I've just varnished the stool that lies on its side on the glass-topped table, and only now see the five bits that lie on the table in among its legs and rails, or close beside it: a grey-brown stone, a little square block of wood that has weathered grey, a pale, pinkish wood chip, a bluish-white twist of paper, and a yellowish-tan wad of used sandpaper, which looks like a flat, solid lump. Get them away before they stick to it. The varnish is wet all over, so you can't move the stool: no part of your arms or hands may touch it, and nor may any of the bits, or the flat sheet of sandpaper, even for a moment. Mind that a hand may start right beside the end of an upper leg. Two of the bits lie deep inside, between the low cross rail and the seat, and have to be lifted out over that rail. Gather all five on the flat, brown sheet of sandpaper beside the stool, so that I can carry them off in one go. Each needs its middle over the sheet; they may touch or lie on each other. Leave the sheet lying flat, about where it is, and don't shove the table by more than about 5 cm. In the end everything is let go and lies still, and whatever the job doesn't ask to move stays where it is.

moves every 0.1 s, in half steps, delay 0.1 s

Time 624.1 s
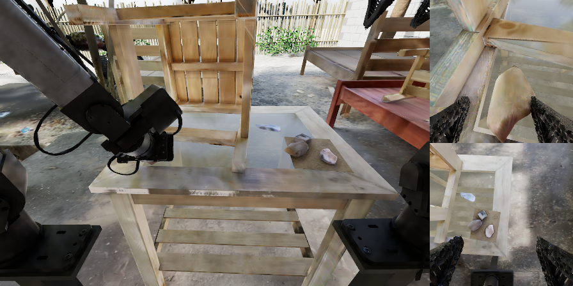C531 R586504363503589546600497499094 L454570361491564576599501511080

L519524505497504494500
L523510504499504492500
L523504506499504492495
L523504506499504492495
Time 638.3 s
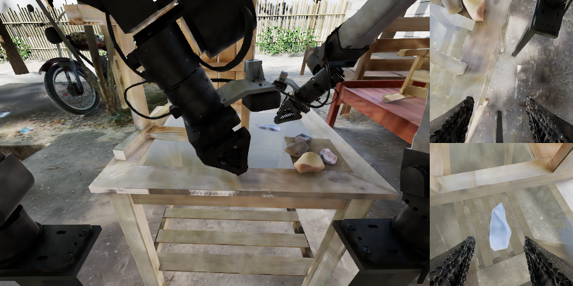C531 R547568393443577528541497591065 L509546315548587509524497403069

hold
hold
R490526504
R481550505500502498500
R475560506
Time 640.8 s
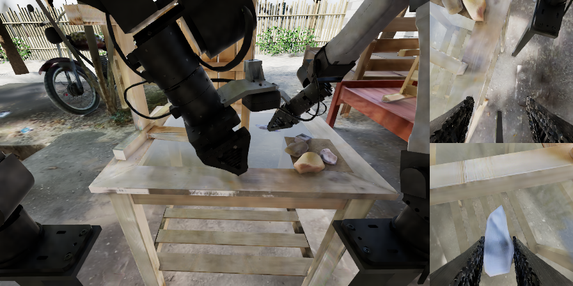C531 R543577395443577529541497591036 L509546315548587509524497403069

R509472494498500500500
R515442490496498501500
R524428486498500500500
R526414488506498499500
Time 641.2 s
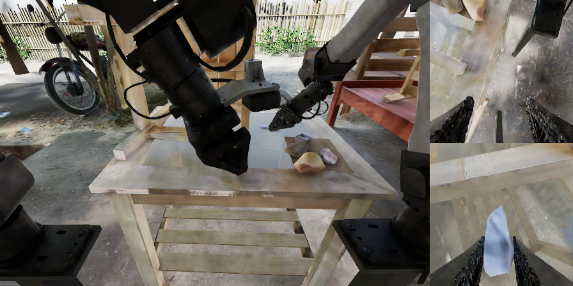C531 R546576394444579525544502590036 L509546315548587509524497403069

R513422496512494502500
R501436504515492504500
R493452507515492504500
R489458508515492504500
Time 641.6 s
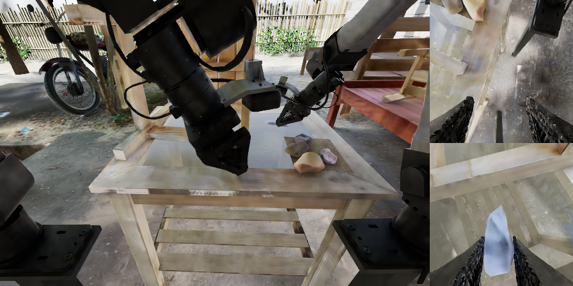C531 R548572392445580525545503589036 L509546315548587509524497403069

R489456510515492504500
R490456512517492503500
R490460512515494504500
R489468510511494504500
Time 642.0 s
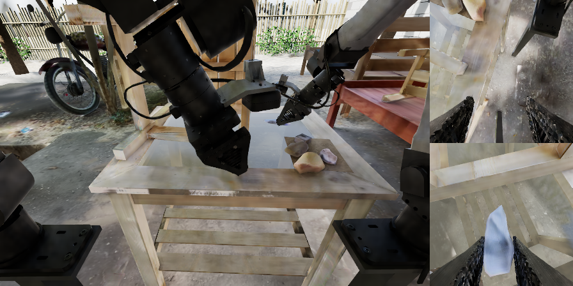C531 R549569392445579527543499590036 L509546315548587509524497403069

R491482508507496505500
R492494503503498506500
R494498499
R495500497
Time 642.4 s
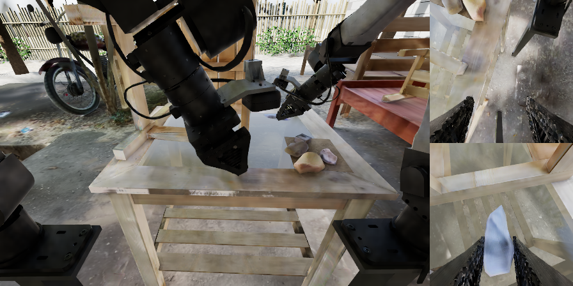C531 R548566394444578529542497591036 L509546315548587509524497403069

R497502496
R499504496
R499504496
R501504496
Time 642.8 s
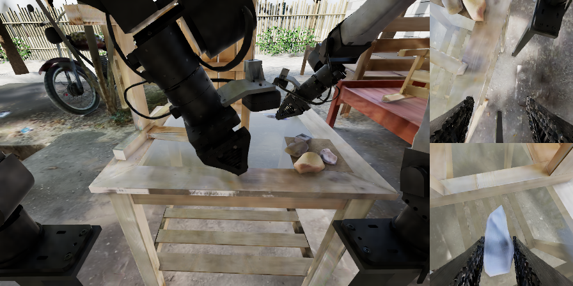C531 R547566393443577528542497591036 L509546315548587509524497403069

R502504498
R502504498
R499504496
R499504496
R518504473496502501500
R537500452492502501500
R540498449492502503500
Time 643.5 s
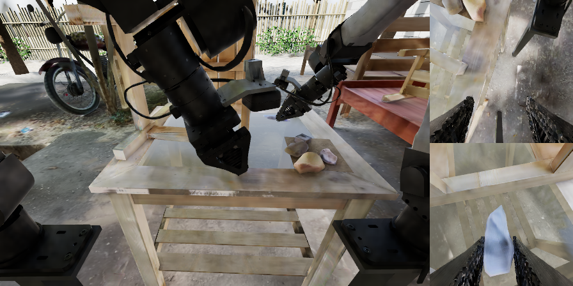C531 R549567390443577528542499591036 L509546315548587509524497403069

R553490449496504503500
R557490442498504502500
R562488435498504500500
R565490437500506500500
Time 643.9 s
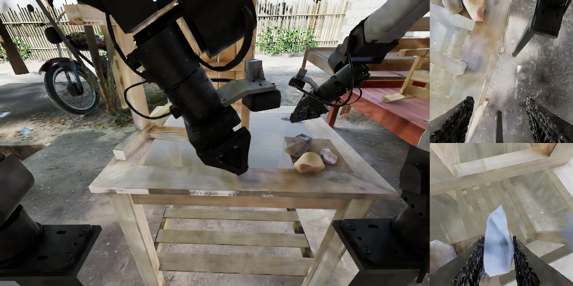C531 R559564383444577532548498588036 L509546315548587509524497403069

R565496437502506500500
R560504434500508500500
R557520440500508498500
R549532450500506498500
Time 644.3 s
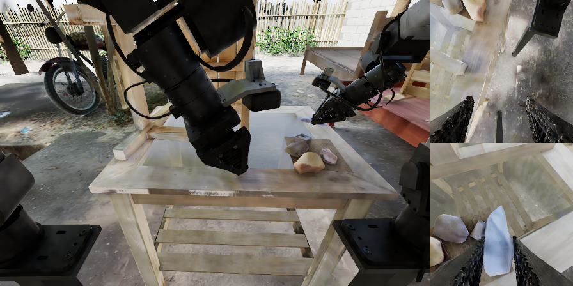C531 R571563375448576539554495584036 L509546315548587509524497403069

R542538461500504498500
R536534472502502498500
R524522486
R509524494
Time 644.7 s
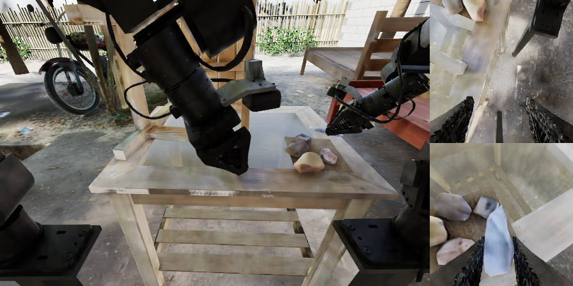C531 R578568369450577540558495581036 L509546315548587509524497403069

R500528500500496500500
R496532499
R496534501
R496538499492498503500
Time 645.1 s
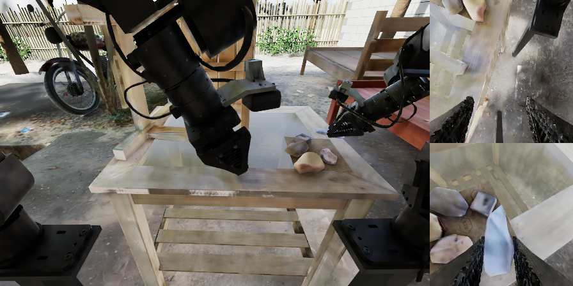C531 R578569370451576542557492582036 L509546315548587509524497403069

R495540497490500504500
R495540497489500506500
R495540497489498506500
R495534497489498506500
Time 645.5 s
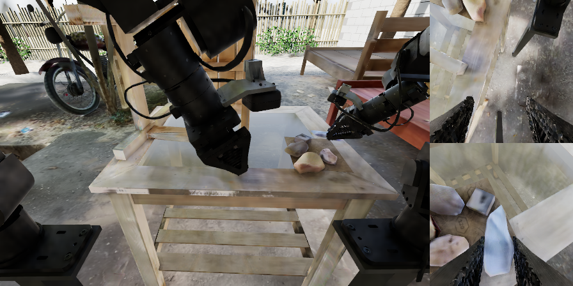C531 R578572370451577541557493582036 L509546315548587509524497403069

R495526497491498506500
R496518499494500503500
R496518499494500503500
R496518499494498503500
